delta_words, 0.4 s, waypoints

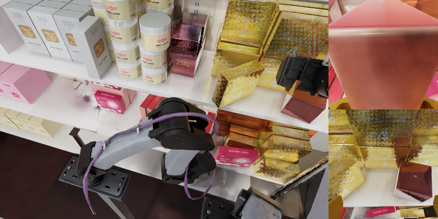R 333 295 334, 26 53 81, 95 -1 -30, 93. L 148 687 375, 42 33 85, 90 -1 -44, 33. Camera 498, 0 78 62, 100 0 0

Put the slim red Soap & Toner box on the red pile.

R right 0 tipaway 0 L right 6 down 93 away 21 tipaway 7 ccw 9 tipright 1 close 22
